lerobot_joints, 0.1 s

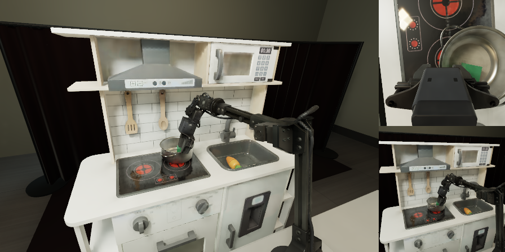R joints 7 15 -13 18 84 -77, 361 93 74, 5 34 -94, 99 -13 1, 30. Camera -104 289 354, 84 -39 -38, -41 -91 3
{"j1.pos": 7.0, "j2.pos": 14.7, "j3.pos": -13.0, "j4.pos": 18.5, "j5.pos": 83.6, "j6.pos": -77.0, "grip.pos": 58}

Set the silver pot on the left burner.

{"j1.pos": 8.1, "j2.pos": 15.5, "j3.pos": -8.8, "j4.pos": 19.2, "j5.pos": 78.8, "j6.pos": -77.6, "grip.pos": 59}
